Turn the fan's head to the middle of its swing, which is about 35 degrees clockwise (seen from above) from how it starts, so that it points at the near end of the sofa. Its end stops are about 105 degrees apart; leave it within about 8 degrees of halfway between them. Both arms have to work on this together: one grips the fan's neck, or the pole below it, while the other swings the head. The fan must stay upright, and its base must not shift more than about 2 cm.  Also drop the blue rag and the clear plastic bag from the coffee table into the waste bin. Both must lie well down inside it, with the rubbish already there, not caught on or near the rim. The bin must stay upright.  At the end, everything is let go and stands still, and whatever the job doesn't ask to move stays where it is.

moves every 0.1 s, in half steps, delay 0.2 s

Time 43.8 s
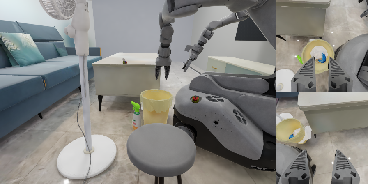C520 R606567576458590510522500597119e717458573 L544567504502594534600500495057e541456400

done
